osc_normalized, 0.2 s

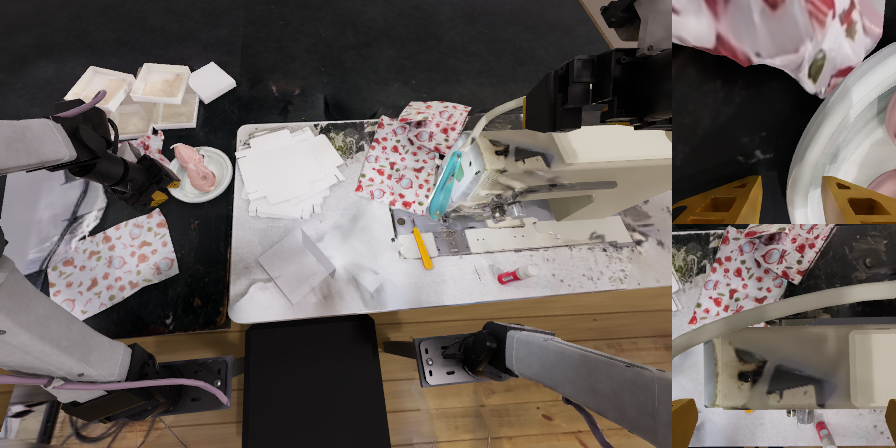R 277 -314 321, 47 0 -88, -1 -100 -1, 94. L 394 332 -2, 24 -18 -95, 60 -74 29, 29. Camera 53 3 568, 38 -7 -92, -8 -100 4

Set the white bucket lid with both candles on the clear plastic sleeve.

[0.000, 0.000, 0.000, 0.000, 0.000, 0.000, -1.00, -0.002, 0.001, 0.000, 0.000, 0.000, 0.000, 0.39]
